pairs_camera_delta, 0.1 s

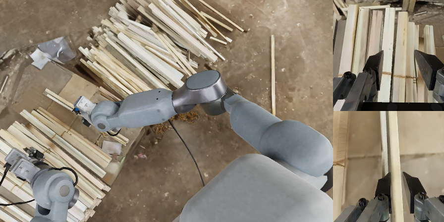R -319 15 1375, -42 0 91, 53 -81 24, 17. L -453 138 1067, -61 -18 77, 53 -82 23, 41. Camera 1437, 0 -28 -96

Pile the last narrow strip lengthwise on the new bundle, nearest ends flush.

R: position x=+0 y=-2 z=-8 rotation rx=-0.1 ry=+0.0 rz=+0.0 grip=-1 | L: position x=+0 y=+0 z=+0 grip=+1
